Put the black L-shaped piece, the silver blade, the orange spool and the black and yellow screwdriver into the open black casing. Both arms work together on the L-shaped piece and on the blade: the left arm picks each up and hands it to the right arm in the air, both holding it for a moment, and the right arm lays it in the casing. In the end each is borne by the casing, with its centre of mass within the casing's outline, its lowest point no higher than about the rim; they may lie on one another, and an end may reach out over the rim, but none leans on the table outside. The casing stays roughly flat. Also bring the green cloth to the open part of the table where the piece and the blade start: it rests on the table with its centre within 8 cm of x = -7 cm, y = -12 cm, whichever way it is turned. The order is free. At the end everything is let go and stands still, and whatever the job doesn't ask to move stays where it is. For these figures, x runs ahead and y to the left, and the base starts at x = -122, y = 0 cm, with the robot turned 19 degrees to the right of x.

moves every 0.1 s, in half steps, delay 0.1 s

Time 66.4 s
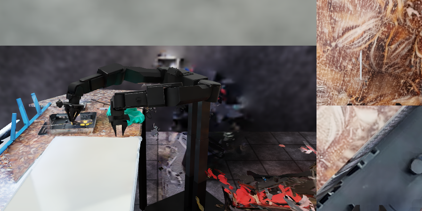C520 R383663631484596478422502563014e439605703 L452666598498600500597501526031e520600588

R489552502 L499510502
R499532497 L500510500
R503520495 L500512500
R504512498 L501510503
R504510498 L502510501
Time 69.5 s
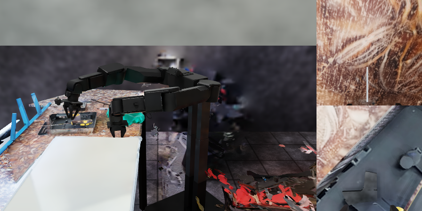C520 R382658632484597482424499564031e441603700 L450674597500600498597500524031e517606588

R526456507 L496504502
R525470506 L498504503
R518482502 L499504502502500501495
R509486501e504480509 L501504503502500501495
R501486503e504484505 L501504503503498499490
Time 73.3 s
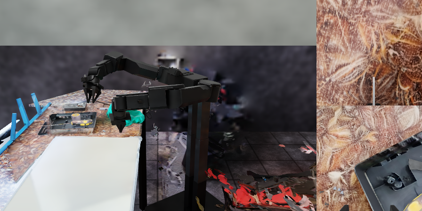C520 R412636642492577436406515530031e434594747 L453664607494597525596499526002e524602585

R599472535460464503500 L520424546550494522500
R601482536463464502500 L522430547550494522500
R596476535462464504500 L525438547551494521500
R598470536462464504500 L530444550553496517500
R591472536462466504500 L531442548550496518500
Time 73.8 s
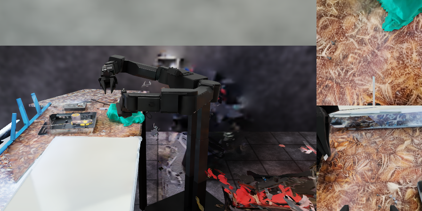C520 R435625650513548413401513492031e435603769 L457649620477574563595502532002e538606576

R591474536462466504500 L528438549549494520500
R580482523469472504500 L529438547549496520500
R575488510473476504500 L532440547550496518500
R566500483480482502500 L527448539542496515500
R556510467488486500500 L527454532536498514500
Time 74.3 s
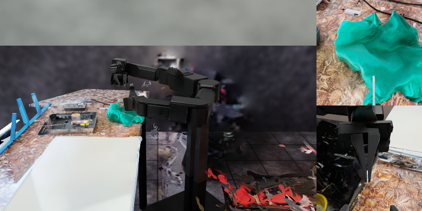C520 R454619656533521408406501467031e436609776 L463637634465536587593500537002e548617570

R548518450496490500500 L518462521526496512500
R544520443498492499500 L514472511516496508500
R533518455501494498500 L510480499506498506500
R523518467 L504486493
R517510480 L500488488
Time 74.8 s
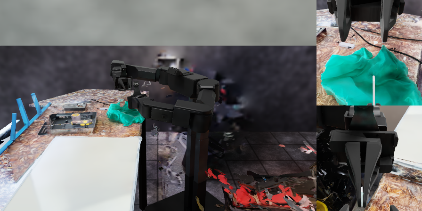C520 R461621647536517408407500463031e433611768 L466632639463519591593498538002e552622569

R513508487 L499488487
R511508490 L499488487
R511508490 L499488487
R511508490 L499492490
R511508490 L500494493
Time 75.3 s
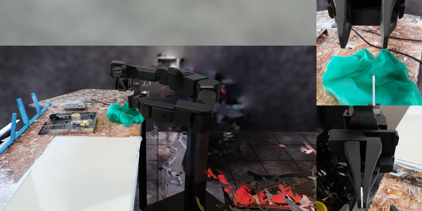C520 R462621646536517408407500463031e432611766 L466631639463519591592499538002e552622568

R509504494 L499496497
R502500497 L498496499
L499496497
hold
L498496499
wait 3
R503500495
R505502489
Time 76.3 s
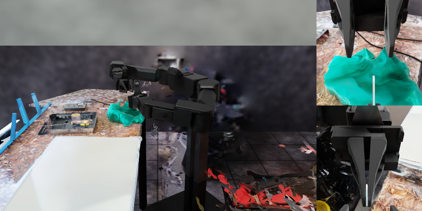C520 R463623645538518409408500462031e432611764 L466631638462519591592500539002e553622568

R510504480
R512504474
R513502473
R510504473
R504504479
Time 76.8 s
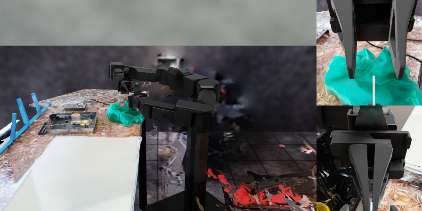C520 R466623640538517409408500461031e431612759 L466631638462519591592500539002e553622568

R500504486
R495504492501500498495
R493502496501500498495
R492502497501502498490
R494502498500502500490
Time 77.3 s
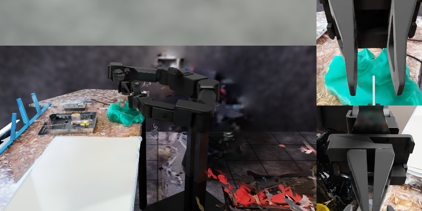C520 R467624637539517409408500461024e430612756 L466631638462519591592500539002e553622568

R497502501500500500490
R497502501501500498492
R496502500501502498493
R496500500500502500495
R497500501500500500495
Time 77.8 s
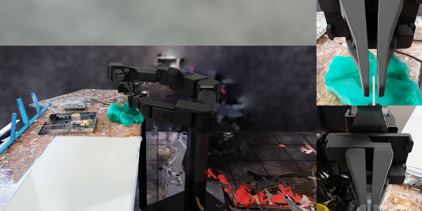C520 R467624637538517409408500461004e430612756 L466631638462519591592500539002e553622568

hold
hold
hold
R497498501500500500505
hold
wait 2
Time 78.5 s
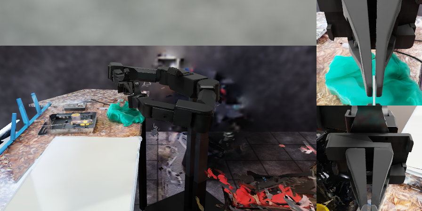C520 R467624637539517409408500461002e430612756 L466631638462519591592500539002e553622568

L500500500500500500527
L500500500502500501527
L500498500502500501519
hold
hold
hold
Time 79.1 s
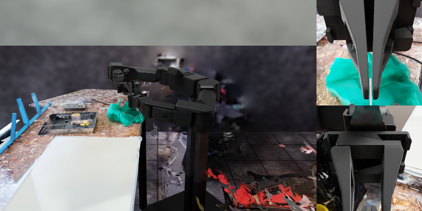C520 R466624637538517409408500461002e430612756 L466630638462518591592500539028e553622568

hold
R499496509 L504500490
R495496518 L506500483
R477496528504504500500 L511494464
R462496537507508500500 L516492449
R443500533513516499500 L518488438
R428504523521522497500 L517484440
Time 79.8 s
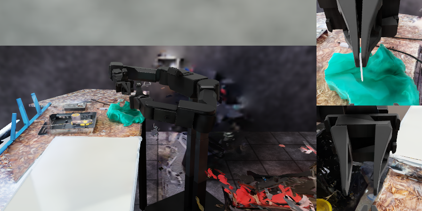C520 R462626642537521410407504463002e431611760 L470630633464518591593500537028e556622568

R410510507530528498500 L510486454
R394516491534534498500 L505486465
R390518482537538498500 L505484482
R396522476538536496500 L503486488
R408520470537532498500 L503488492
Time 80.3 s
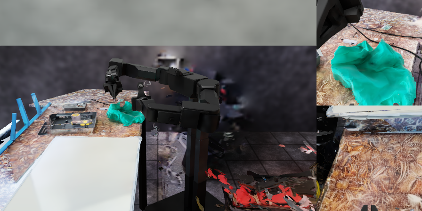C520 R439633643514549414401516493002e432606761 L472629625463517591592500538028e560621567

R402522471539532499500 L502488494
R400520471540534497500 L502488494
R395518471538536496500 L500492496
R396518469537536498500 L499496497
R394520473540536497500
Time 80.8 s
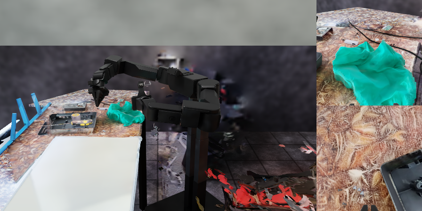C520 R416643638495578437405516527002e432599744 L472628625462517591592500539028e560621567

R394518473540536497500
R391516471537538498500e519496374
R397522475532534499500e521510378
R407536479526532500500
R424562489522524500500
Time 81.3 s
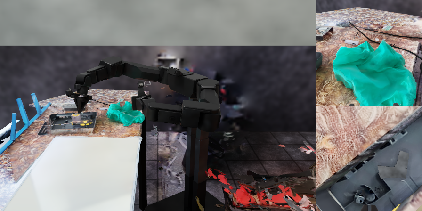C520 R393650633486594470417505555002e436598717 L472628625462517591592500539028e560621567

R437566491514518500500
R454566497507512500500
R468564498502508501500
R481550500
R490540496
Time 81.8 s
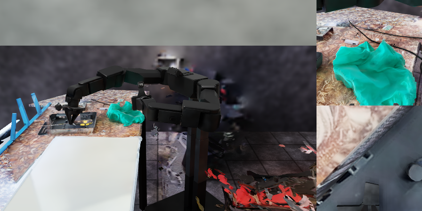C520 R381667632485597480423501564002e439608701 L472628625462517591592500539028e560621567

R500522493
R505512492
R504504493
R504504493
R504504493
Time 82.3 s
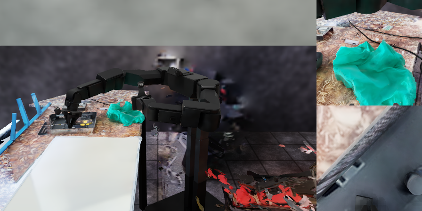C520 R380671632485597480423501564002e439611700 L472628625462518591592500539028e560621567

R506502494
R507502493
R507504493
R507502493
R506502494
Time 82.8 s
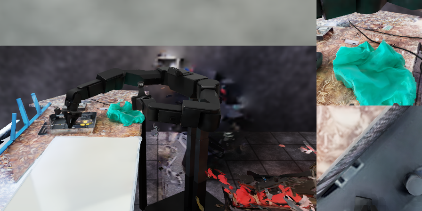C520 R380671632484597480423501564002e439611699 L472628625462517591592500539028e560621567

R505502496
hold
R504502498
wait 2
R503502499500498500528
R503502499500498500528
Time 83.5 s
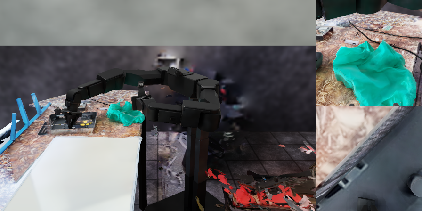C520 R380672631484597480423500564007e439612699 L472628625462517591592500539028e560621567

R499498502500500500519
R493490503
R492488502
R494488501
R494490501
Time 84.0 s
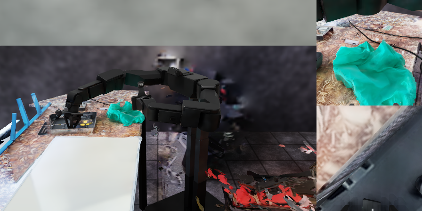C520 R381673631485597481423501563029e439612699 L472628625462517591592500539028e560621567

R497480501
R497468501
R496440500
R494418498
R497402508
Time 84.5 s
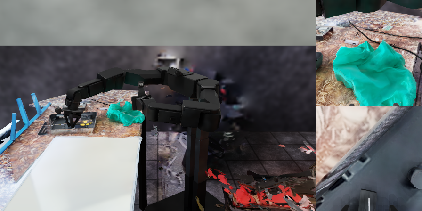C520 R381668632485597482423500563029e439609700 L472628625462517591592500539028e560620567

R503400518493500503500
R512418548492498502500 L500500504498500499500
R509438586492500502500 L497500508497500498500
R517462618492498502500 L494504534489502495510
R530474627491494503500 L491508558481504493510
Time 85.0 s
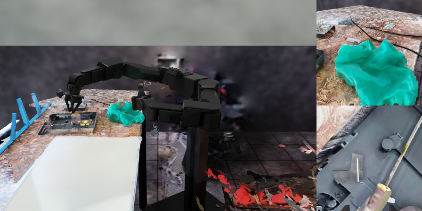C520 R382650642480596479424499565029e437597716 L471628624460520589591499541030e560619567

R544482628491490503500 L490514601470512490513
R545484629491492503500e505476665 L482520631464514489508
R541482631492494505500e517484658 L484522651459518486511
R538482636492496505500 L487526653456518484508
R535486634491496506500 L485522652458516485512
